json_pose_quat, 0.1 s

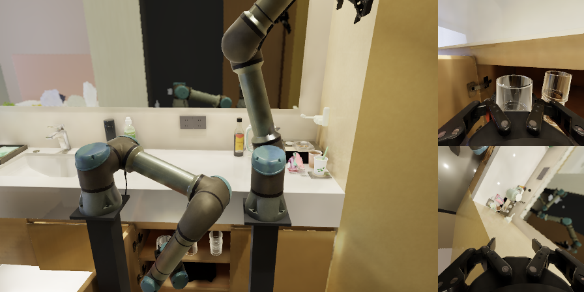R 276 -603 1254, 70 -11 -71, 63 55 54, 88. L 303 159 142, 90 41 -17, 41 -91 0, 75. Camera -884 -186 1156, 94 5 -35, 5 -100 0
{"right": {"position": [0.276, -0.603, 1.254], "rotation": [0.360, 0.454, 0.804, 0.133], "gripper": 0.088}, "left": {"position": [0.303, 0.159, 0.142], "rotation": [0.137, -0.749, -0.160, -0.628], "gripper": 0.075}}

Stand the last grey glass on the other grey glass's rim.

{"left": {"position": [0.317, 0.166, 0.143], "rotation": [0.138, -0.749, -0.159, -0.629], "gripper": 0.050}}
